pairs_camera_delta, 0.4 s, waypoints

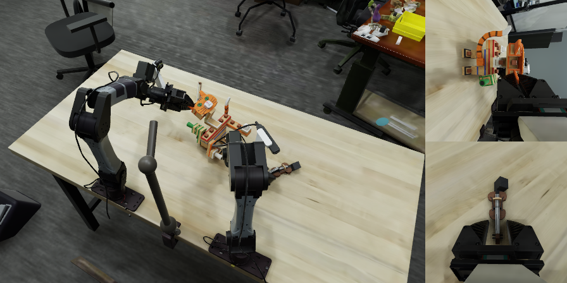R 218 115 1246, 74 25 62, 35 64 -68, 45. L -80 -138 1226, 95 25 18, 28 -43 -86, 5. Camera 1064, 0 -63 -78

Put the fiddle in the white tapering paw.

R: position x=-1 y=+2 z=+2 rotation rx=+0.0 ry=-0.4 rz=+0.2 grip=-4 | L: position x=+0 y=+0 z=+0 rotation rx=+0.3 ry=+0.2 rz=+0.6 grip=-5
